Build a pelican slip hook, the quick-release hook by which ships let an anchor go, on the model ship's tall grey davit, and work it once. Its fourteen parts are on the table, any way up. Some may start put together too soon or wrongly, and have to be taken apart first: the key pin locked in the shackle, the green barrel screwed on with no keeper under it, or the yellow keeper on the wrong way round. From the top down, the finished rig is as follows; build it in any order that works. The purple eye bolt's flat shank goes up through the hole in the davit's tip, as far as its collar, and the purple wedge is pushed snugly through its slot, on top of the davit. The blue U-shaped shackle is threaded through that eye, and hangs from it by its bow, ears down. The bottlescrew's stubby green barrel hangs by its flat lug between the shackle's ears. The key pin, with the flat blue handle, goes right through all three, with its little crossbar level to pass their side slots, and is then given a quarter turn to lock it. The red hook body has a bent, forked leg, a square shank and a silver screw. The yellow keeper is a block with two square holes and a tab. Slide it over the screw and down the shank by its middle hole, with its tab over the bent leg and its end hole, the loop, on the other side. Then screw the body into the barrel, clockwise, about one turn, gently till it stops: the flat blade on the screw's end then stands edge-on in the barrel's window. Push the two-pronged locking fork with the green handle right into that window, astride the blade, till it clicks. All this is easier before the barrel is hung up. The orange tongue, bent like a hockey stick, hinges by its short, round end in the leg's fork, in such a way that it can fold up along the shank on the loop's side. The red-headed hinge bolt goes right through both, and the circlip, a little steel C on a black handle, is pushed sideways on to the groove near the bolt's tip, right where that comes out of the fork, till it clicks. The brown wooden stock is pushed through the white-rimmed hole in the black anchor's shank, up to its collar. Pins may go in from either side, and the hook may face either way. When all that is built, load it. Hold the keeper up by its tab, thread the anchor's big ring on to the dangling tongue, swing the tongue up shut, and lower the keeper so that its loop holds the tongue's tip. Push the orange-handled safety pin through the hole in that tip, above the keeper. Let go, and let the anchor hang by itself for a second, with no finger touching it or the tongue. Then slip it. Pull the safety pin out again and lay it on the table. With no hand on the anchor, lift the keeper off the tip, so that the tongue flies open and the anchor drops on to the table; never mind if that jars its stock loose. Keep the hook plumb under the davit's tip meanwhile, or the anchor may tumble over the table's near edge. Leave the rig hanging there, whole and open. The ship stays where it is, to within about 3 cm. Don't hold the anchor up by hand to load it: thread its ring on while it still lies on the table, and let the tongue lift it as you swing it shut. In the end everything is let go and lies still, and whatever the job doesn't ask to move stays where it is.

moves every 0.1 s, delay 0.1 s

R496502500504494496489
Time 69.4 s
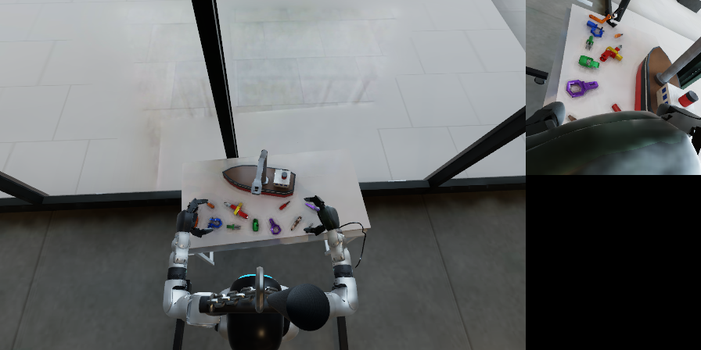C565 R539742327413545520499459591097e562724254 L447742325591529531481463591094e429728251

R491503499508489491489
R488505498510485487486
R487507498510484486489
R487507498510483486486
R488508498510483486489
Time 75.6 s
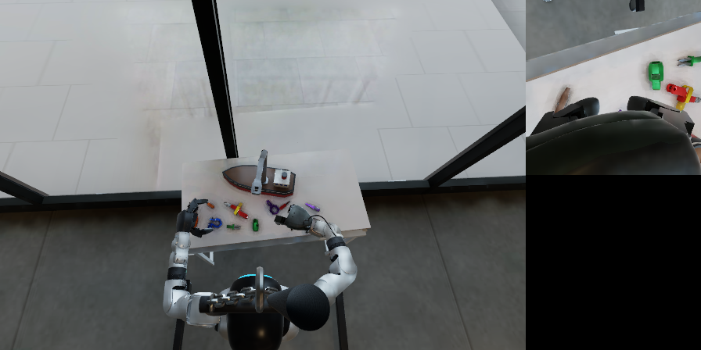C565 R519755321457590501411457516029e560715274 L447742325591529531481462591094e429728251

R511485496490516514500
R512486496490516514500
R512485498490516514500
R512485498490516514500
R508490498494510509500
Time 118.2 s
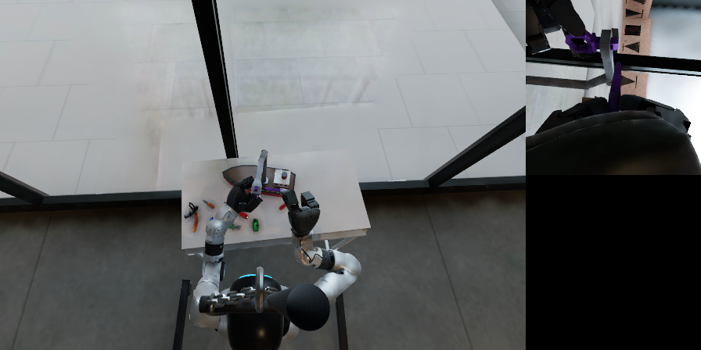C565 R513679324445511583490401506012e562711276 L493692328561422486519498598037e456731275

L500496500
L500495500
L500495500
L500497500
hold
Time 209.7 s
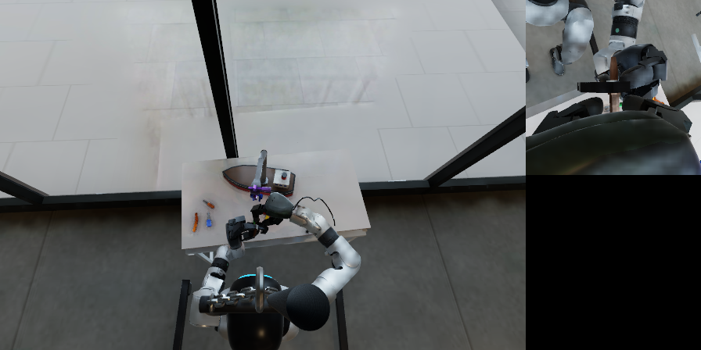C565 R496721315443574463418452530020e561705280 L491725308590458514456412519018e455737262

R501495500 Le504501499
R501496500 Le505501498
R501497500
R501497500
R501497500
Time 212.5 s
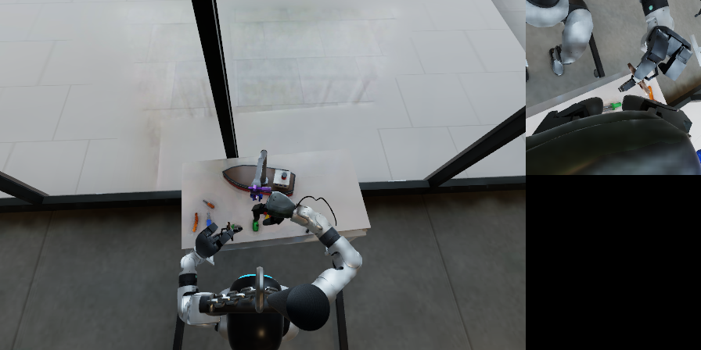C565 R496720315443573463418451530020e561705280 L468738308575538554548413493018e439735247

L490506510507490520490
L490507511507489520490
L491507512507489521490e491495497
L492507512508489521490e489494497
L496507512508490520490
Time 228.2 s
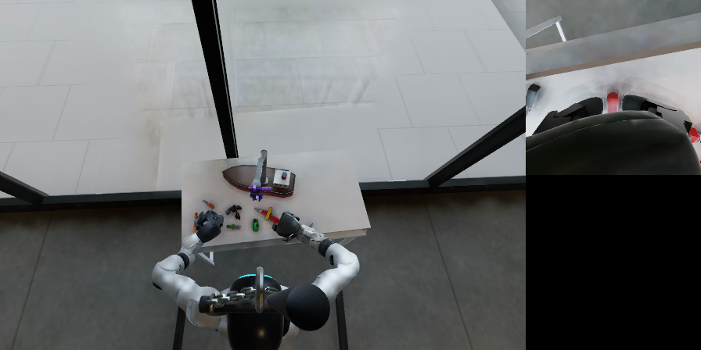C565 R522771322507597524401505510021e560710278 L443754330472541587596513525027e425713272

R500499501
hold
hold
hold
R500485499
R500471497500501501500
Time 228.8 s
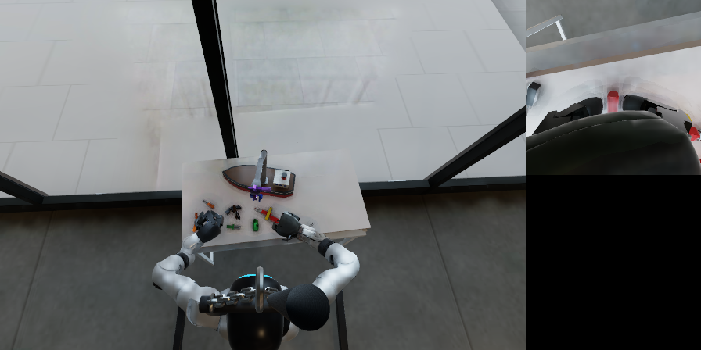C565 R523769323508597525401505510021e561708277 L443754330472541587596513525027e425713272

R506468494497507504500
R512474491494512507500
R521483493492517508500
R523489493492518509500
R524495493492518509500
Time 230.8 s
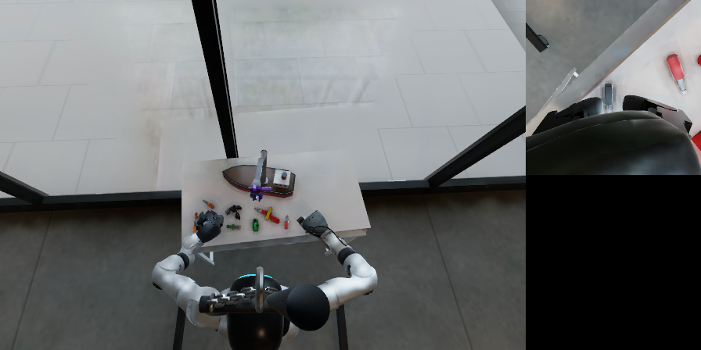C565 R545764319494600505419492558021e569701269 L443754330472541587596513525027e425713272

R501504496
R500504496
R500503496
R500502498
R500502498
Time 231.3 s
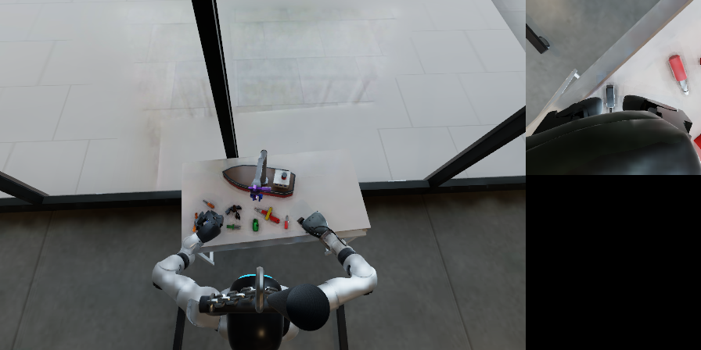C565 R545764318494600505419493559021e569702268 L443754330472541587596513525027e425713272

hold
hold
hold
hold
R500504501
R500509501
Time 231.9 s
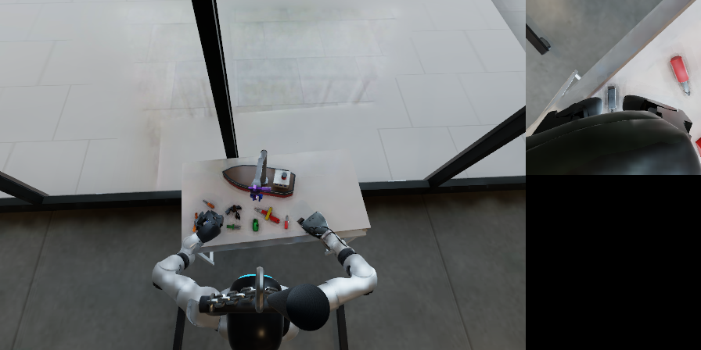C565 R545765318494600504420493559021e569702269 L443754330472541587596513525027e425713272

R500512501
R501511500
R500508500
R501506500
R500506500
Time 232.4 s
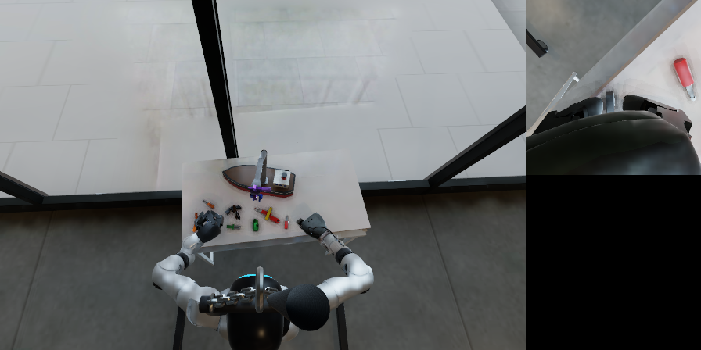C565 R544769318493600504420492560021e567705270 L443754330472541587596513525027e425713272

R501505500500499499494
R501505500500499499494
R501506499500499499488
R500507499500499499490
R501504499500499499484
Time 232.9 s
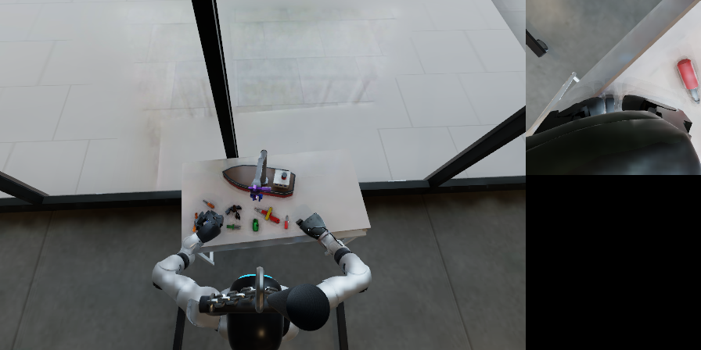C565 R544772318493600503420493560014e567707270 L443754330472541587596513525027e425713272

R501502500500499499488
hold
hold
hold
hold
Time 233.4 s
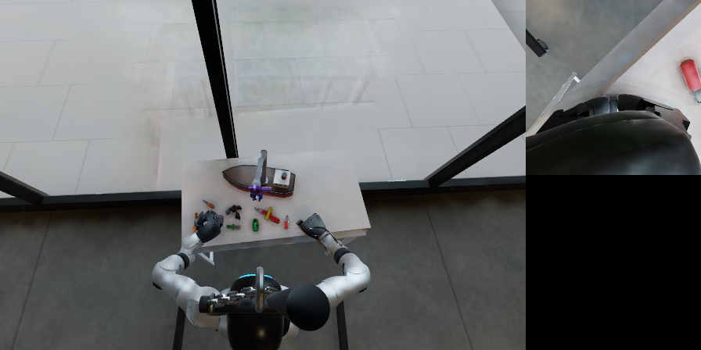C565 R545772318494600504420493560008e567706270 L443754330472541587596513525027e425713272

R499486499
R499472499
R483464498500507501496
R468463500501515502496
R457472500502520503496
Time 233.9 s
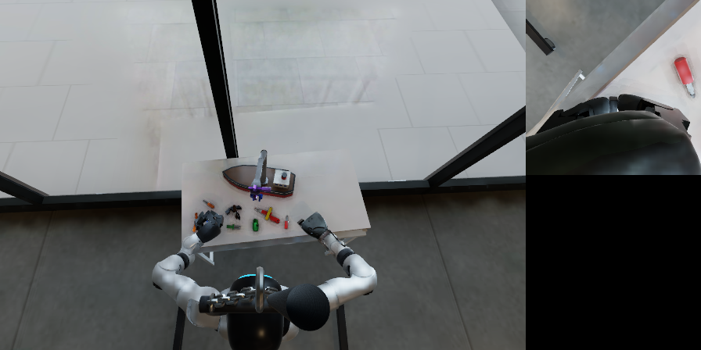C565 R541763317496600503423495564008e568703269 L443754330472541587596513525027e425713272

R457480499502522502496
R474489499501516501496
R477492499501516500496
R472493499502518499496
R461495498502520500496
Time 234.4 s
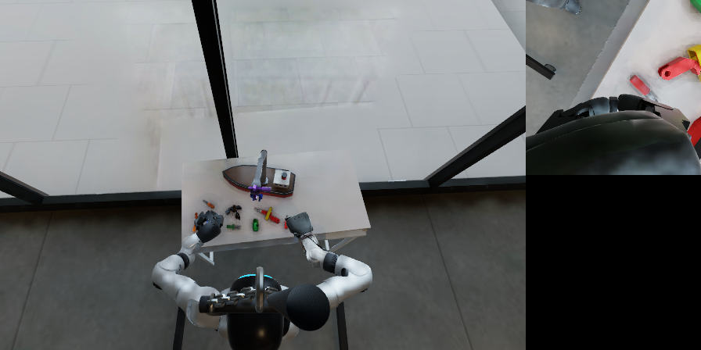C565 R525759316495600503442495581008e563708273 L443754330472541587596513525027e425713272

R462496497502522499496
R467500498503524498496
R467504496502523498496e445539509
R485503499503517498496
R488505503506512499496
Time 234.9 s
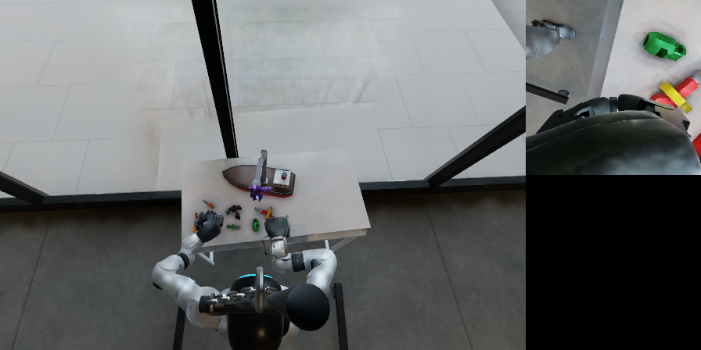C565 R509761313500600502468498595008e544723281 L443754330472541587596513525027e425713272

R487507505505511500496
R483512502503510501496
R488510503503509500496
R492506502502505500496
R495505502
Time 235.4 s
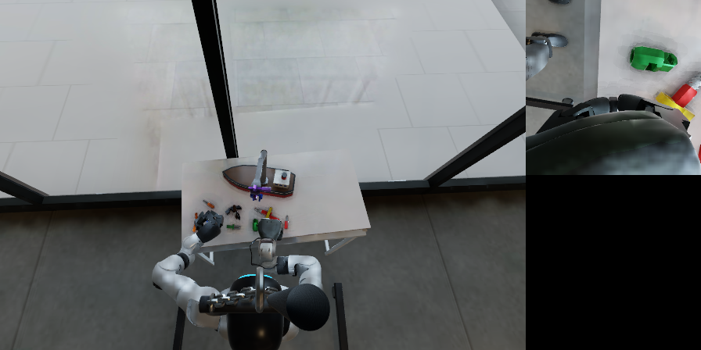C565 R503766314501600505482495598008e534731276 L443754330472541587596513525027e425713272

R497506502e496512483
R496508500e496513480
R496505502
R496501505504499501496
R495504502503499501496
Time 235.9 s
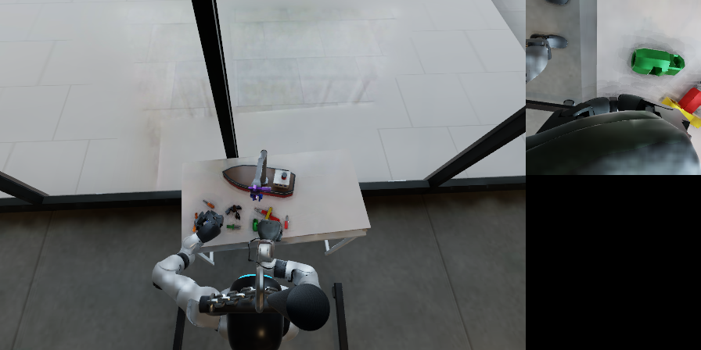C565 R504770314502600506483494598008e532734271 L443754330472541587596513525027e425713272

R496505500
R495503500e496505490
R495500500e497504492
R495497500
R495495501
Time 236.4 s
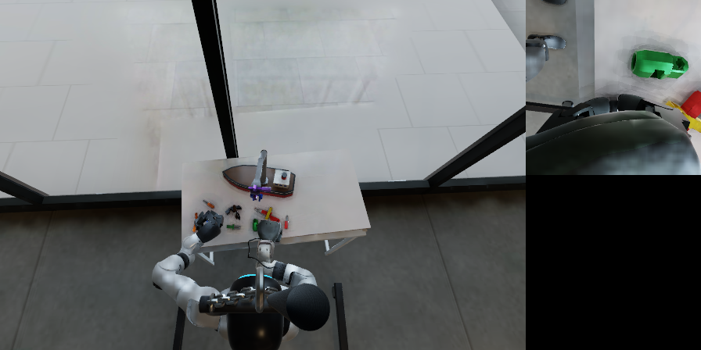C565 R504772314501600506484494599008e531736268 L443754330472541587596513525027e425713272

R495497500
R495497500
R496497500
R497498499
R498499499
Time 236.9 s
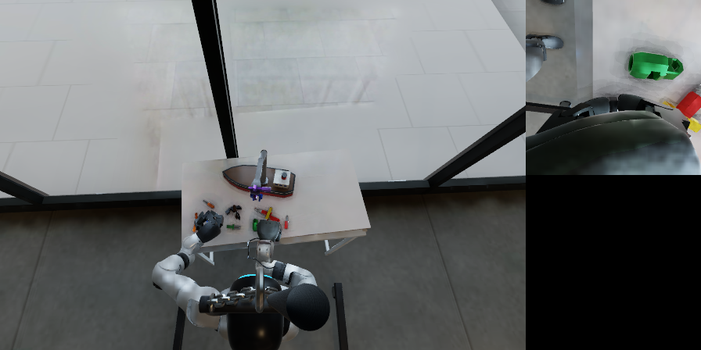C565 R503771315501600507483493598008e531736268 L443754330472541587596513525027e425713272

hold
hold
hold
hold
R500500500499500500514
R500500500499500500511
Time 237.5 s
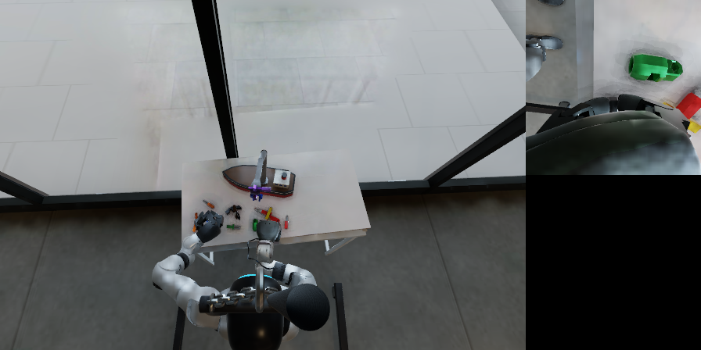C565 R503771314500600507483493598008e531736268 L443754330472541587596513525027e425713272

R500498500500500500518
R500495501501500500515
R500496501501499500513
R502498501500500500509e500502496
R502500501500500499507e500502495
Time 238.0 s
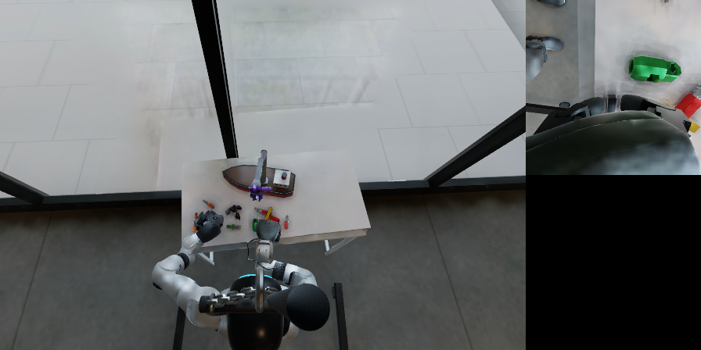C565 R502770314500600507482493598017e531736268 L443754330472541587596513525027e425713272

R502500502500500500506
R501499502500500499505
R502500501500501500505
R502501500499501500505
R501500500500500500505
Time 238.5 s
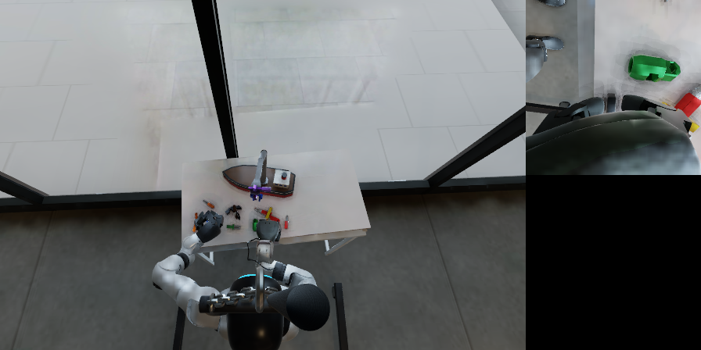C565 R503770314500600507482493598019e531736268 L443754330472541587596513525027e425713272

hold
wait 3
R501485501
R501470501499501501500
R504469510495506502506
R506477517491512503506
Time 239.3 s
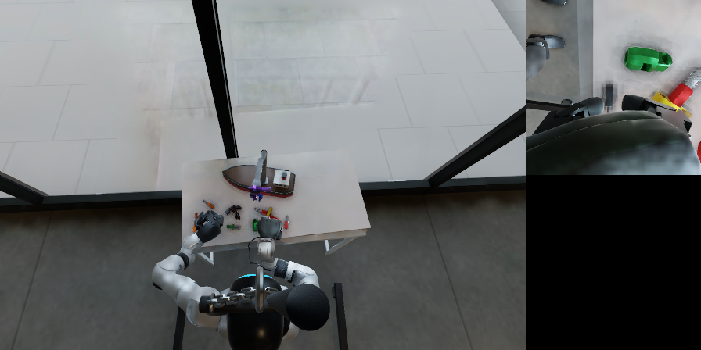C565 R504762316500600505484495599020e532734272 L443754330472541587596513525027e425713272

R510488520491518502507
R511494519493520500506
R510498517495522499506
R510499517496522498506
R509502516497523498506
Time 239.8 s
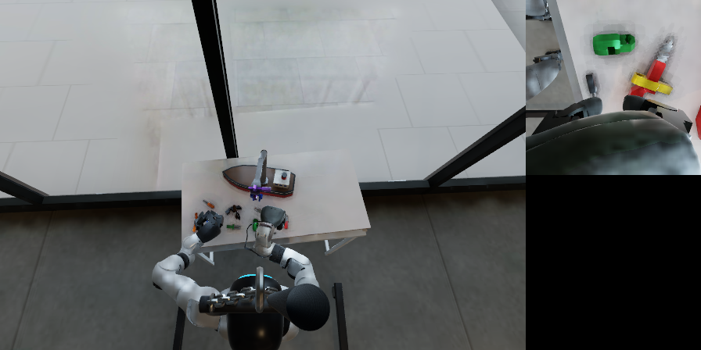C565 R506759323499600496508504600022e527729279 L443754330472541587596513525027e425713272

R510503515497522499505
R510504510498516499505
R507506506498510500505
R504507504499506500500
R501508504499505501500
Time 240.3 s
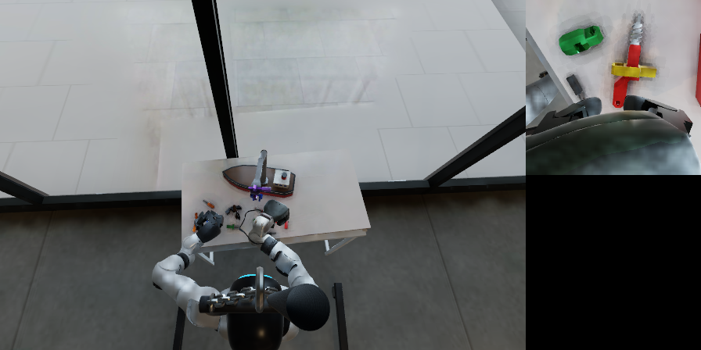C565 R510761328499600493533506594024e518726282 L443754330472541587596513525027e425713272

R501507504500505500500
R500506504500505500500
R500506504500505500500
R501505503499503500500
R500503501
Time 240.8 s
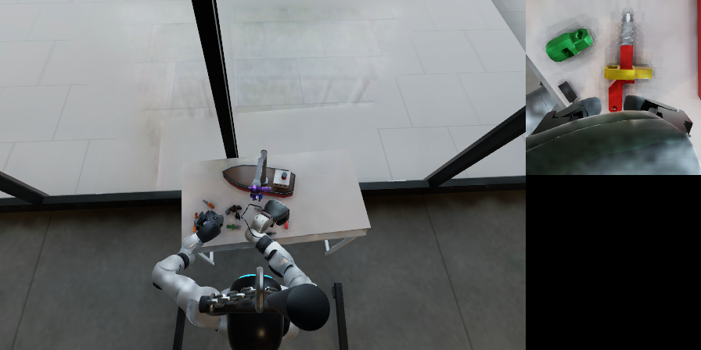C565 R510764329498600493539507592024e513725281 L443754330472541587596513525027e425713272

R499499502e496500498
R498497503e496500498
R500497503
R500498502
R499498501
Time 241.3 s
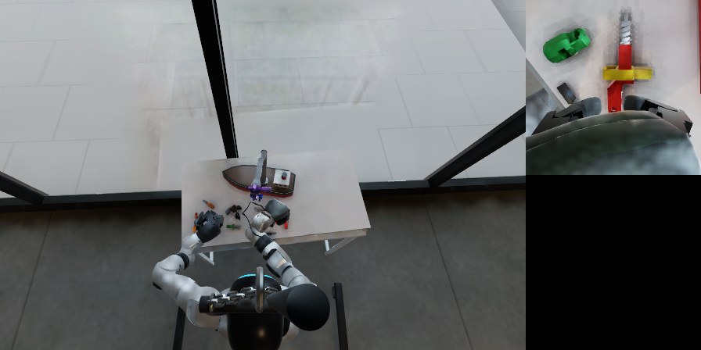C565 R510765329498600492540508591024e512725281 L443754330472541587596513525027e425713272

R499498501
R499498501
hold
hold
hold
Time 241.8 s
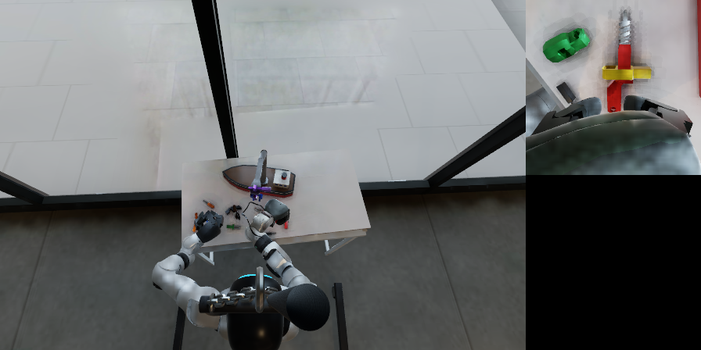C565 R510764330499600493539507592024e512725281 L443754330472541587596513525027e425713272

hold
hold
R499505499
R499509499
R500509498
R501510498
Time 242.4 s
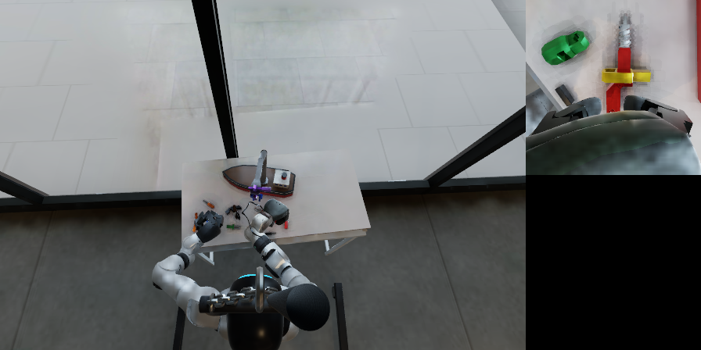C565 R510766330499600493539507592024e511724280 L443754330472541587596513525027e425713272

R500509499
R499510498
R500509498
R500508498
R500506498499500500496
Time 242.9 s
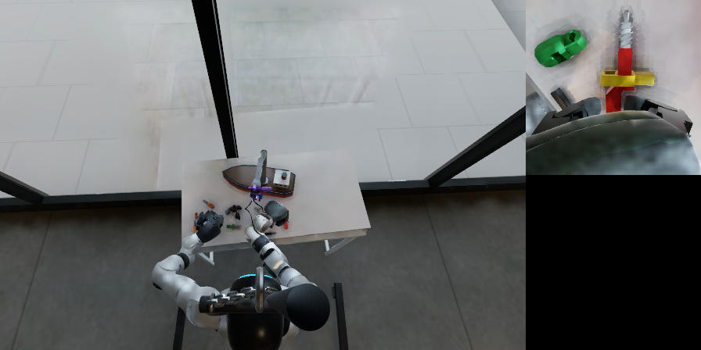C565 R510769329499600494539506592024e509724280 L443754330472541587596513525027e425713272

R500505499
R500504499500500500491
R500504499499500501492
R499503499500500501479
R499503498499500501482
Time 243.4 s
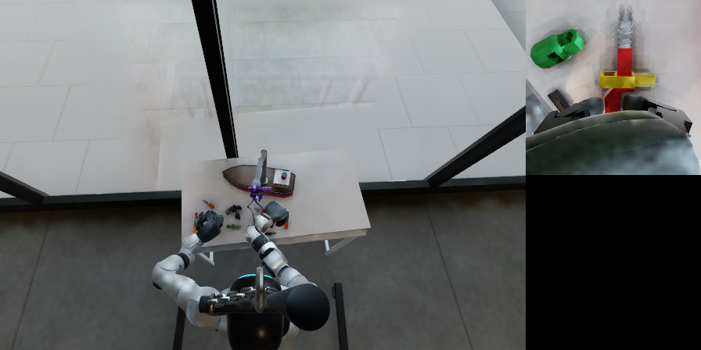C565 R510770330498600494539507592016e508723281 L443754330472541587596513525027e425713272

R500502498499500500489
R500502498499500500489
R500502498499500500489
R500502498
R500502498
R500502499
hold
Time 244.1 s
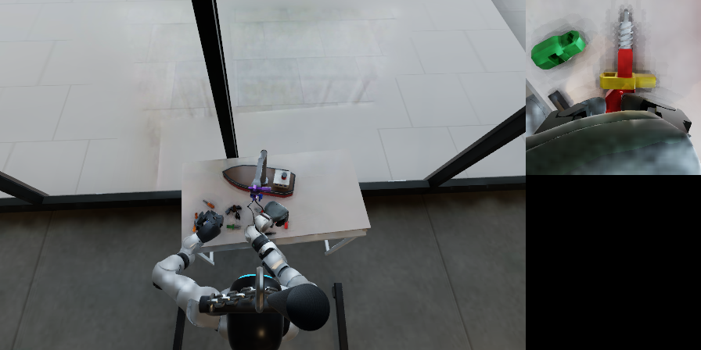C565 R510770330498600494539506592016e508723281 L443754330472541587596513525027e425713272

R500502498
hold
hold
hold
hold
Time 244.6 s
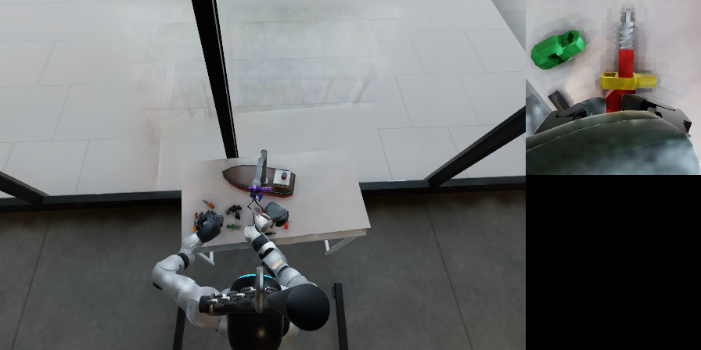C565 R510770329498600494539507592016e509723281 L443754330472541587596513525027e425713272

R500485500
R500470500501499501490
R500472502503498499490
R495473503509491502490
R492477500511486507490
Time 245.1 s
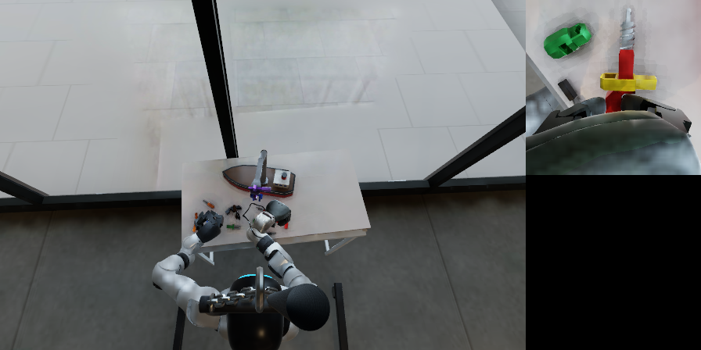C565 R511765328497600491539510592016e515726280 L443754330472541587596513525027e425713272

R494474502516482508490 L510494492500504494505
R488474502516480510490 L519488484499508487505
R489477501515481511490 L527483478498511482506
R491479501514481511490 L531481477498512480506
R492482500513482511490 L530481477498511480506
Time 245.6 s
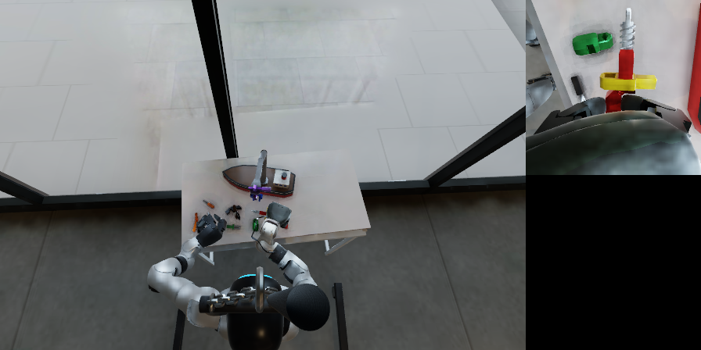C565 R509758326485599505515498599016e527733274 L448751325485545588599501516028e422710269

R491482500514482511490 L531481477498512480506
R493483501514483512490 L530481478498512480507
R494482502514483512490 L531481478498512480506
R495482502514483512490 L531482478497512480507
R495482501514483512490 L531482478497512481506
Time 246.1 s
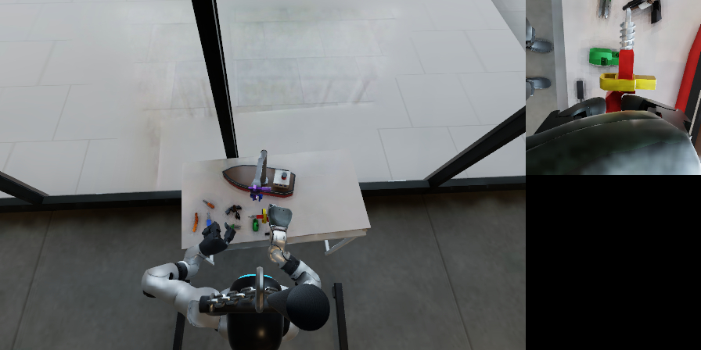C565 R506754324465593514487481597016e538735266 L462742314516548586596471499031e420708266

R495483501514482512490 L531483479497512481506
R495483501514483512490 L532483479497512481505
R495482501514483513490 L533483480497511480505
R496482501514484513490 L535484480497512480505
R497483501514483512490 L538486484497512480505
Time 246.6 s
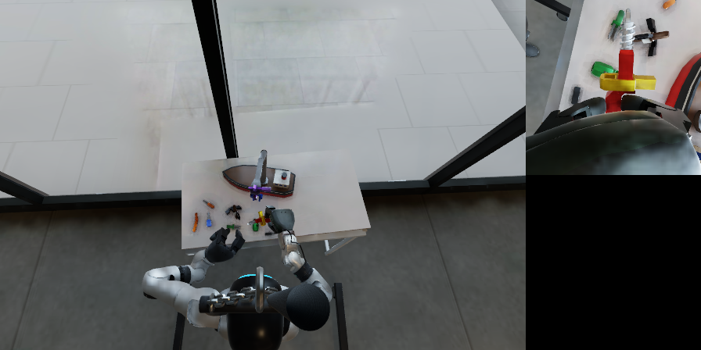C565 R504750323449584516469464588016e546735260 L473736307540545580585448487032e420710266

R497483501514483512490 L539487488497512480500
R499487502510490509490 L526492492498508487500
R499488501509492509490 L519499504499504493500
R500488502509492508490 L517504512500502497500
R502489502508492508490 L519506515500502497500
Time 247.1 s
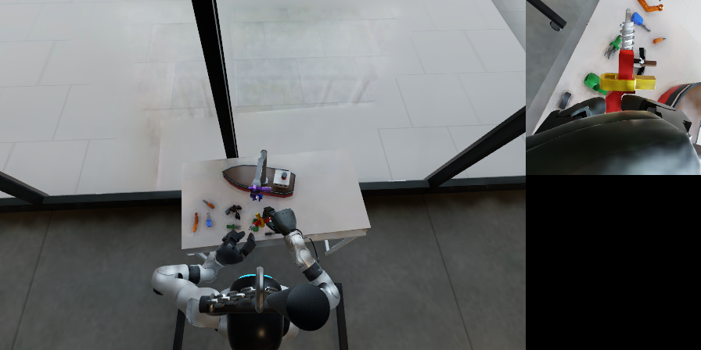C565 R502747322436575516458448574016e551733258 L485733305557538573571432480032e425716269

R503490503506495506490 L512504510
R503490504505498504490 L509503509
R503491505504500503490 L508502508
R504492506503502502490 L510502507
R504492506503502502490 L508502506
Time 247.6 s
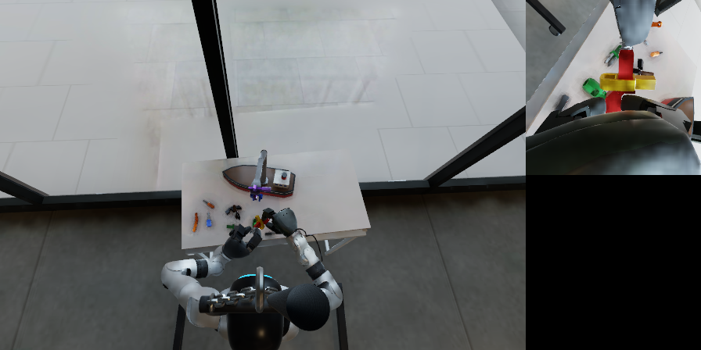C565 R501746321431571513454443568016e553732258 L490736310557538573570432480032e430719272

R504492506503502502490 L507501506
R503493505502502502490 L507500506
R502496503 L508500505
R501498501 L508499504
L506498503
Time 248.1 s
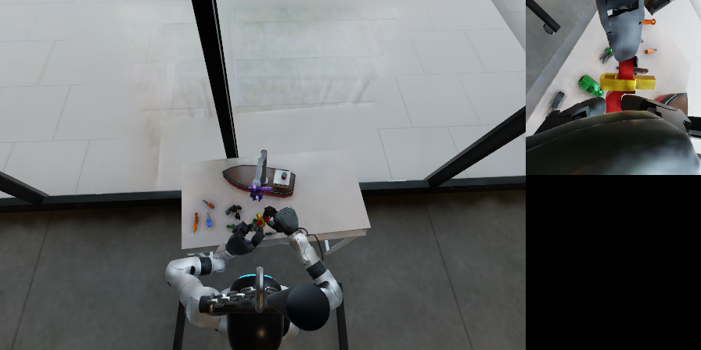C565 R502745322430570516457441568016e553731258 L492738313557538573570432480032e432721274

L504497501
L503497499
L503496499
L503496499
L503497499
L503497499
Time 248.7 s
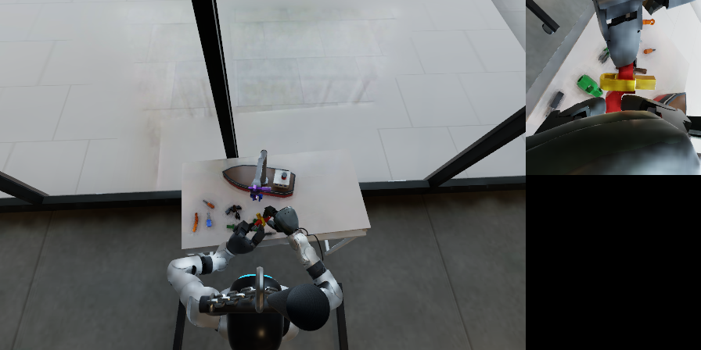C565 R502744322430570516457441568016e553731258 L492738313557538573570432480032e433721274

L502498499
L502498499
hold
hold
hold
